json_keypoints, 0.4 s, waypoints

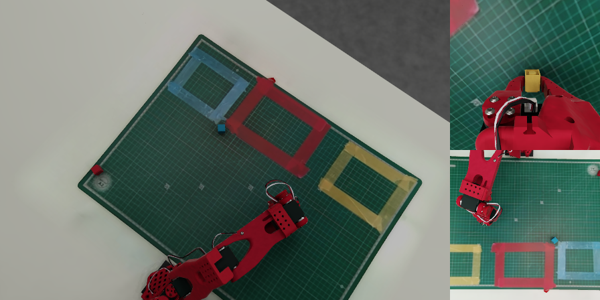R 248 -76 18, 1 0 -100, -53 -85 0, 15. Camera 161 -4 749, 16 13 -98, 61 -79 0
{"arm": {"points": [246.8, -75.5, 137.7, 257.6, -61.0, 17.7, 238.7, -91.0, 17.6]}}

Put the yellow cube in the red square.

{"arm": {"points": [236.4, -59.9, 177.4, 266.7, -59.9, 60.9, 253.4, -74.8, 59.2]}}
